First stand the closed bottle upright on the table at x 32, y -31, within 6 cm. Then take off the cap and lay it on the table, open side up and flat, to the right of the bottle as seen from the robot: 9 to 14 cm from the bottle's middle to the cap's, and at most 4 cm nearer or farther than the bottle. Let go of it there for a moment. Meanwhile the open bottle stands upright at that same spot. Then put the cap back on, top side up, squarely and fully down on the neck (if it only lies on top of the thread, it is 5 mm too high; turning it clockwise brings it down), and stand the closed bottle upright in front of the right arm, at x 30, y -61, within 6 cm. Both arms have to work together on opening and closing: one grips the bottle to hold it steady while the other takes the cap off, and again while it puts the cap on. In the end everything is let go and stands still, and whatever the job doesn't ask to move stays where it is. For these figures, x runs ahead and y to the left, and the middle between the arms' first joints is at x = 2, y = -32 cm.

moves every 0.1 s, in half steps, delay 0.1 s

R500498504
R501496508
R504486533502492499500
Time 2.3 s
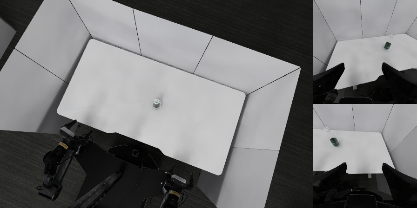C579 R539799217536556574592492461099 L401795274545548575585500448099

R507478558502488499500
R508468600504482500500
R507464631507476501500
R498472661511472500500
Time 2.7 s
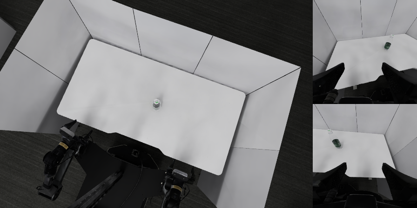C579 R540796230530557577595493469099 L401795274545548575585500448099

R490480676513470501500
R478500679514472502500
R469516679512474503500
R454536670512474503500
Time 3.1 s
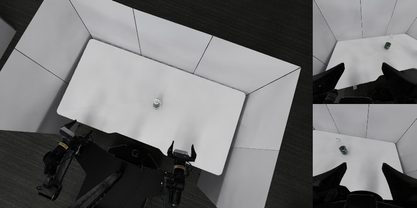C579 R537798259515555582599494486099 L401795274545548575585500448099

R445550664513476505500
R434564651515476504500
R428576640515476504500
R422592619515478504500
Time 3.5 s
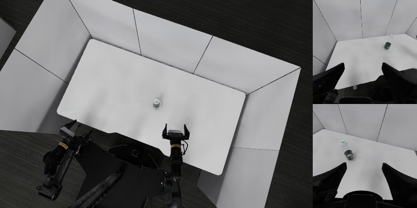C579 R526812283500554584600498501099 L401795274545548575585500448099

R417602603515480504500
R422604579514482502500
R424602561514484502500
R441578540513488501500
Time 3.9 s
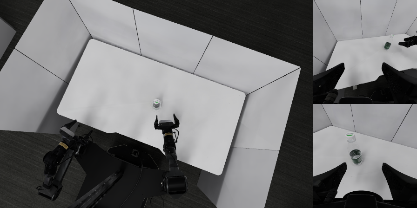C579 R512832296489551585599500513099 L401795274545548575585500448099

R458556528512492501500
R478526519509496500500
R489508514509498500500
R496498511507500501500
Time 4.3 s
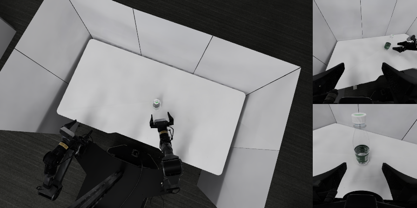C579 R507840298485548586599500517099 L401795274545548575585500448099

R498496510
R500496509
R501496506
R501496508
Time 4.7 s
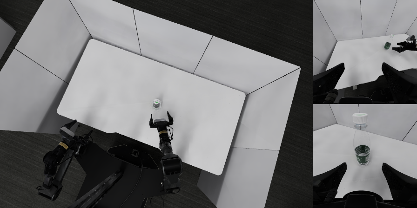C579 R506840299485547587599500517099 L401795274545548575585500448099

R501496508
R501496506
R502496504
hold
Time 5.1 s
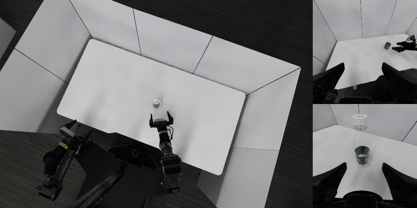C579 R506840300485546587599500517099 L401795274545548575585500448099

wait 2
R494510520
R489518538
R480532566499500498495
R474544582499500498495
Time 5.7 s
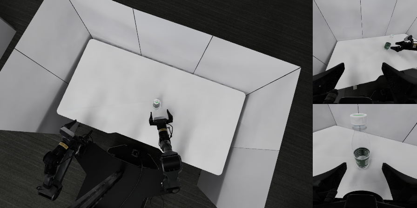C579 R505842306485545588599501516097 L401795274545548575585500448099

R474546578497500497487
R478544563495500498489
R486532533495498498494
R492518512495498498500
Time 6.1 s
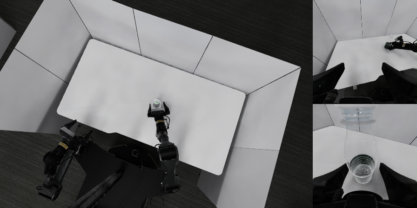C579 R501848318486544589599500516084 L401795274545548575585500448099

R497512499
R498508496
R498508495
R498508495495498498462
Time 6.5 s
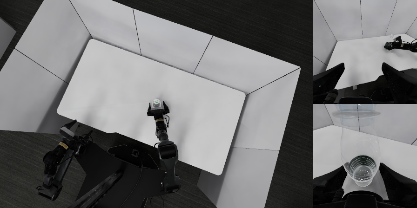C579 R501849318486545588599500516084 L401795274545548575585500448099

R498506496496500500462
R499504498497500499477 L510492502498508505500
R499502498499500498488 L518484505497514508500
R499502498499500498488 L544468515493534519488
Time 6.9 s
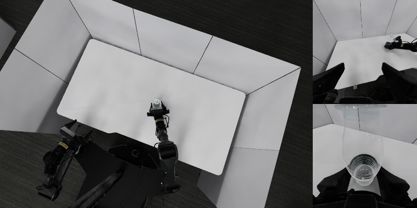C579 R501849318486546588599500516059 L401794275546550573584502446099

R499502498499500498488 L565452521491550524488
R499492498 L592448533491564528482
R499484498 L609450543491570528487
R476476476498492501490 L627466548491574528483
